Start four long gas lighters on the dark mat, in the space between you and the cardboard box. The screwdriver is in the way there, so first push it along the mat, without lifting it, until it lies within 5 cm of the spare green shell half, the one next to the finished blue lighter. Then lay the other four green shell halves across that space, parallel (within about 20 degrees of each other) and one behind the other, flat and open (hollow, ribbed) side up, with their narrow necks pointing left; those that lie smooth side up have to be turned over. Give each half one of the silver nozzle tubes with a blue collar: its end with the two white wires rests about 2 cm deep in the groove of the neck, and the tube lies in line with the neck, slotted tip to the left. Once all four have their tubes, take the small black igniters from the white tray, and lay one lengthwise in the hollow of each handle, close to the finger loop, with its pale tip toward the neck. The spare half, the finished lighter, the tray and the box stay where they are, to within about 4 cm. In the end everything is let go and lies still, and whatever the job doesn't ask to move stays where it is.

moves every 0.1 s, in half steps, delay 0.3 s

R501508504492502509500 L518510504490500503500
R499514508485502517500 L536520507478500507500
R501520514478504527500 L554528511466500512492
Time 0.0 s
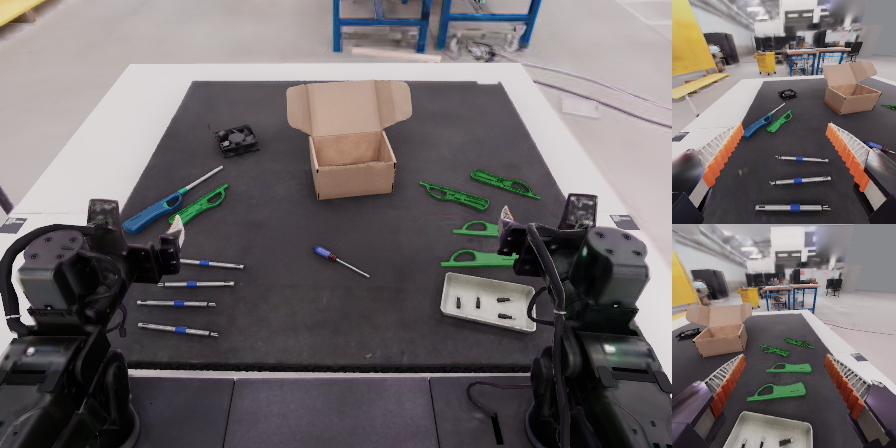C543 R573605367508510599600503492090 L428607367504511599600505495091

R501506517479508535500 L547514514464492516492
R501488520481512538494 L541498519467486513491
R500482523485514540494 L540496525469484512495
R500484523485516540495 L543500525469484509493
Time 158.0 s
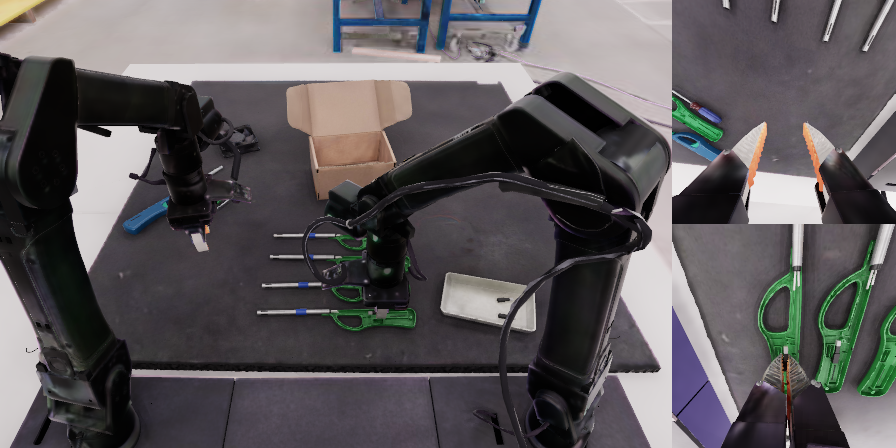C543 R517649353502600499502501600005 L441631381500600499518499402040

hold
hold
hold
hold
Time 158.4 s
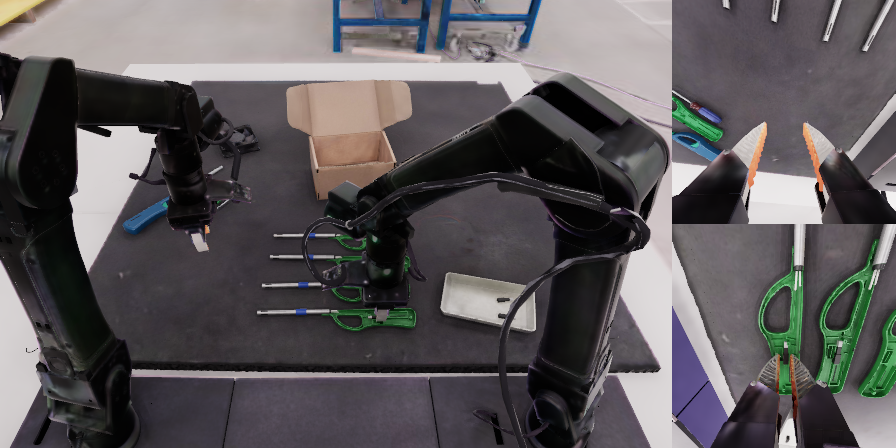C543 R517649353502600498502501600013 L441631381500600499518499402040

R498480501
R498460504
R508436504501500502500
R517414505501498502500
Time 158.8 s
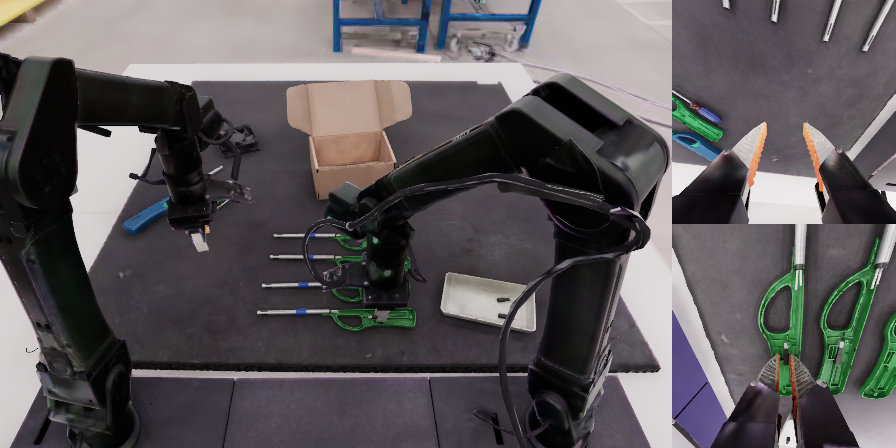C543 R517649353502600499502501600013 L441631381500600499518499402040

R540416509503496500500
R565430508500494500500
R587454507498494497500
R597468503496492495500
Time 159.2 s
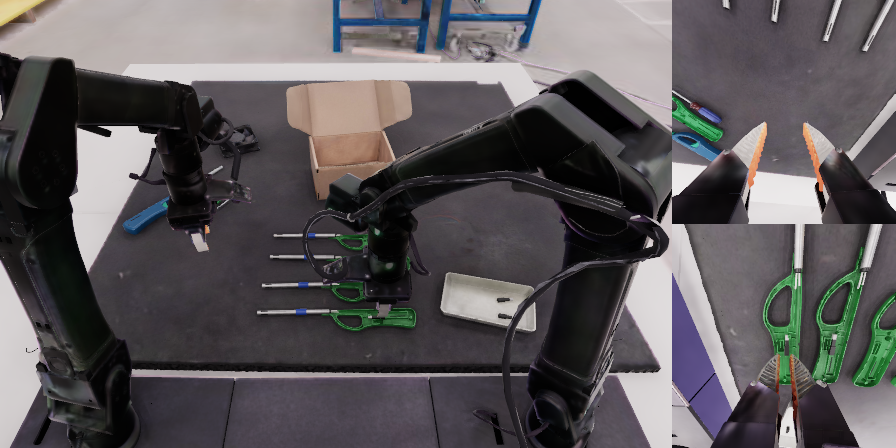C543 R518642353500600500500500600013 L441631381500600499518499402040

R599480496496488495500
R596484495495486497500
R593486498496486498500
R591488499496486498500
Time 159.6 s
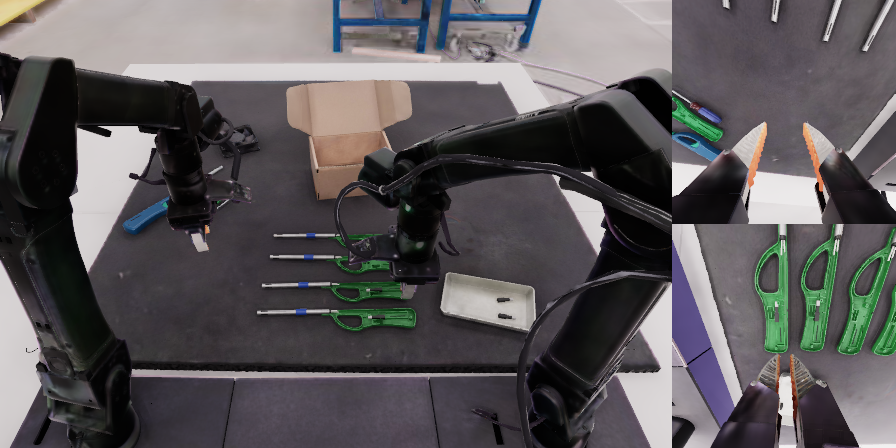C543 R530637356500600500501500600013 L441631381500600499518499402040

R592492496498486497504
R589494496498484497500
R589498496499484498500
R587500497499484498500
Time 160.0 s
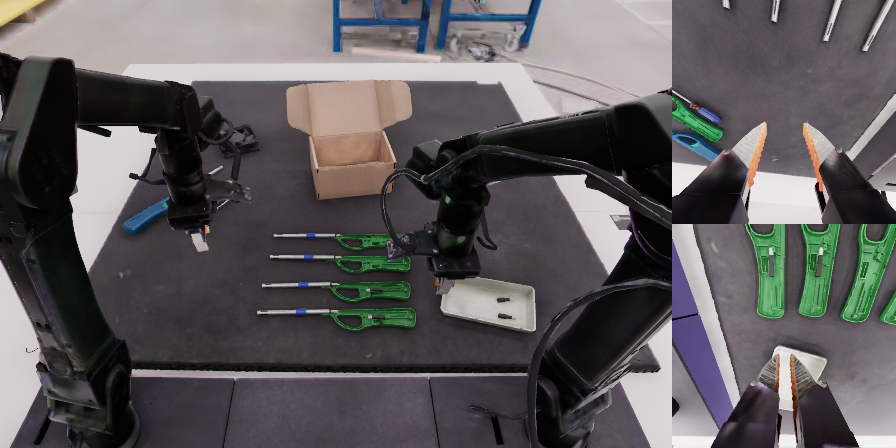C543 R545637358500600500499500600014 L441631381500600499518499402040

R587506500499484498500
R579508506500482500500
R555504508503484500500
R540514509503484500500
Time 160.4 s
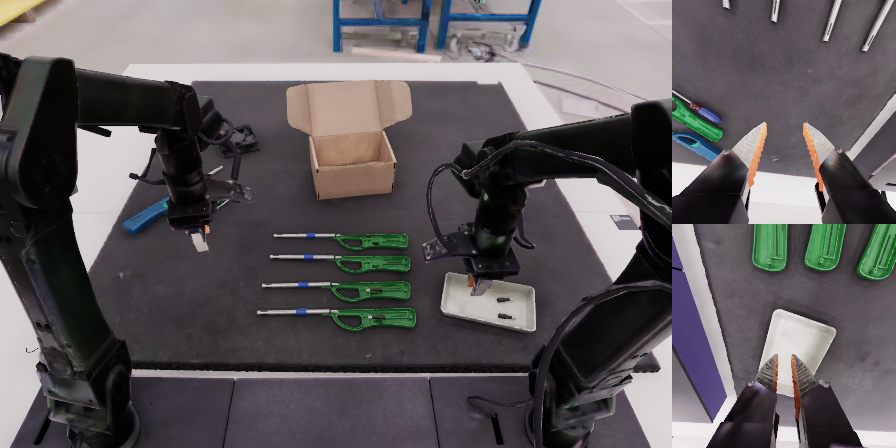C543 R558638358500600497496503600016 L441631381500600499518499402040

R532522508502486499500
R533528507500490500500
R532526508500494500500
R523516507
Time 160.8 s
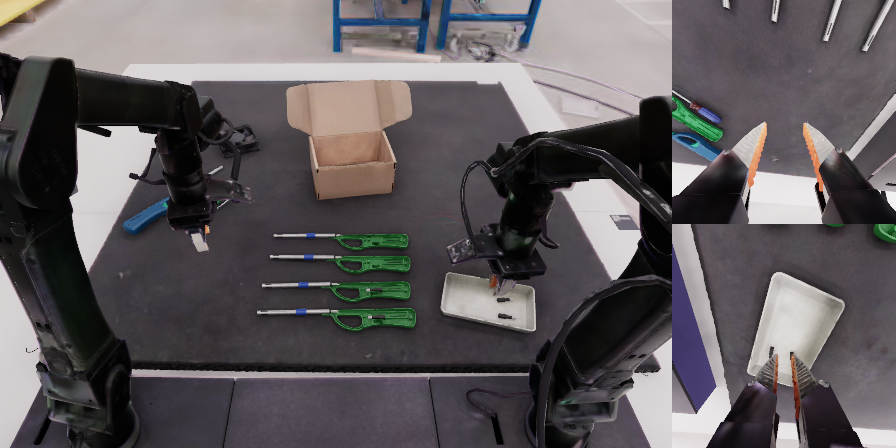C543 R566640359500600499491501600016 L441631381500600499518499402040

R515514506
R508516504
R508520501
R508520501
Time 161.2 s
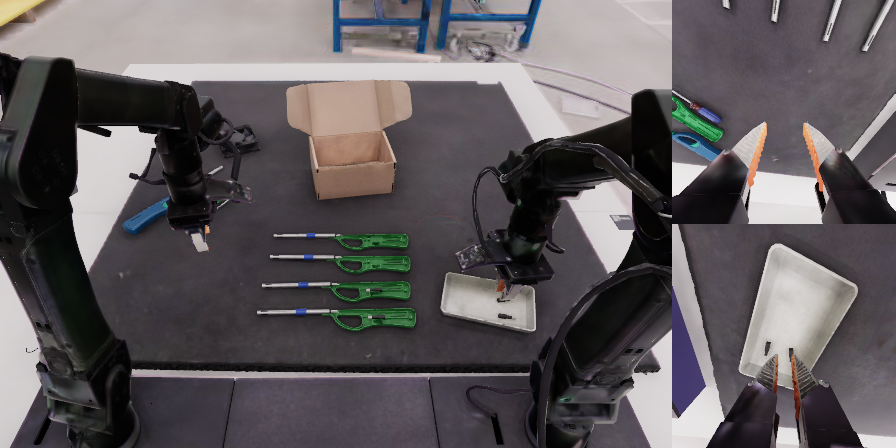C543 R569643360500600499489501599016 L441631381500600499518499402040

R510520503
R510518503
R508512501
R508506501
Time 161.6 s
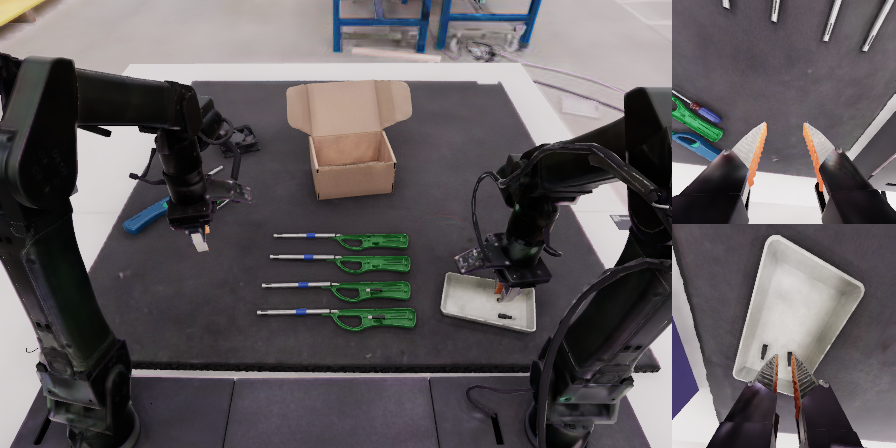C543 R569646361500600499488501599016 L441631381500600499518499402040

R507502499
R509502498
R508502497
R508502497
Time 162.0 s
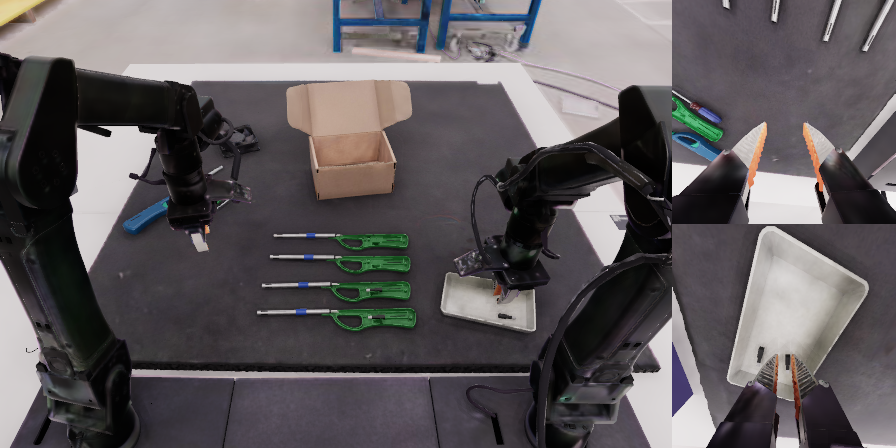C543 R569647361500600500488500599016 L441631381500600499518499402040

R508502497
R505502496
hold
hold
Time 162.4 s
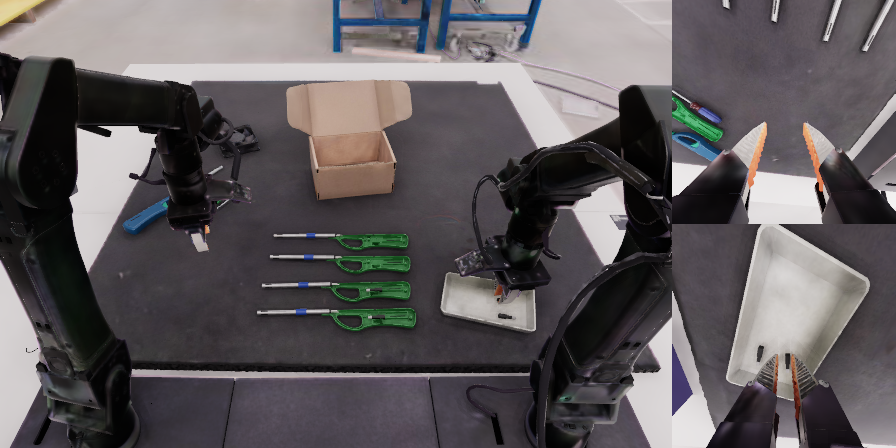C543 R570648361500600499488501599016 L441631381500600499518499402040

hold
R501506502499502498507
R504510505499504498507
R505514509
R504508512
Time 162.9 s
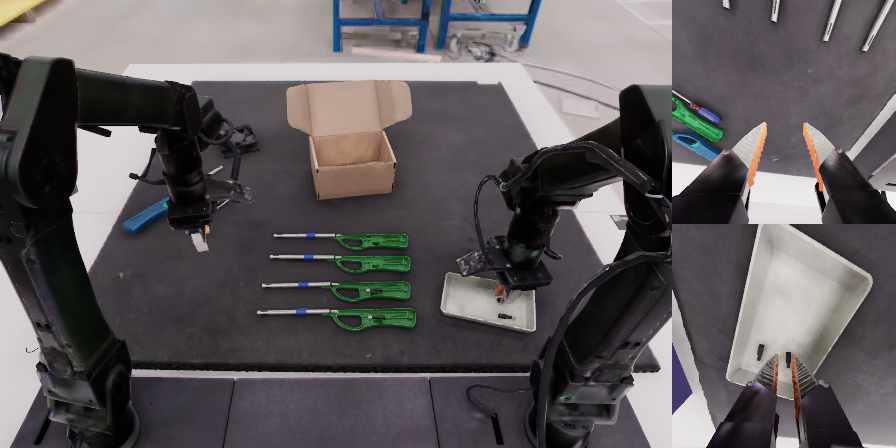C543 R570648361500600499488501599019 L441631381500600499518499402040

R504508512504506499500
R504510512504506499500
R502510509
R502508506
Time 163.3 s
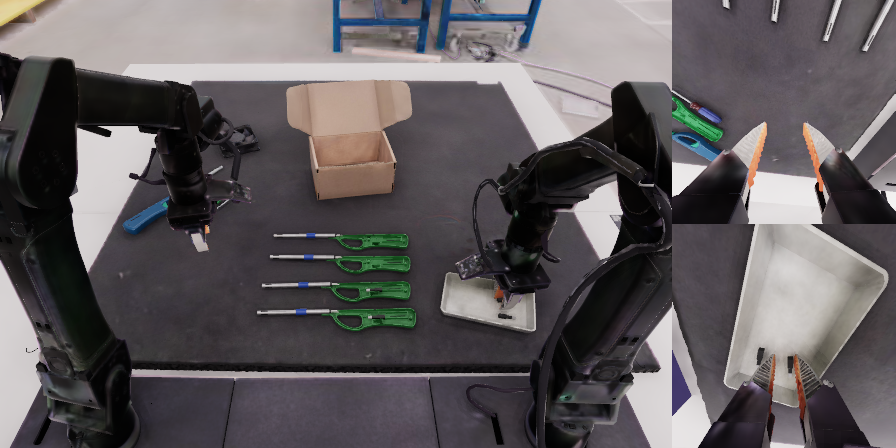C543 R570650361500600497488503599022 L441631381500600499518499402040

R501504504
R501502504
hold
hold
